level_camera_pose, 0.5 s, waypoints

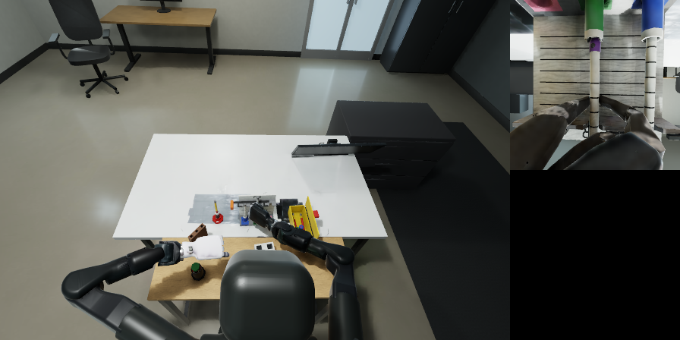R 38 1011 647, 2 35 94, -100 2 1, 8, tips 5 103 174, 7 133 189, -8 97 125, -27 96 127, -46 98 126. L -101 901 359, 34 94 0, 94 -34 -2, 30, tips 37 97 157, 40 150 167, 39 104 106, 57 107 99, 74 111 95. Camera 1144, 2 75 66, 100 -3 0
R509753412502535594400502501008t500500500i500500500m500500500r500500500l500500500 L475725340534594500594466498030t500500500i500500500m500500500r500500500l500500500

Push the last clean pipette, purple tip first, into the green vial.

R509761412502535594400502501000 L475725340534594500594466498035
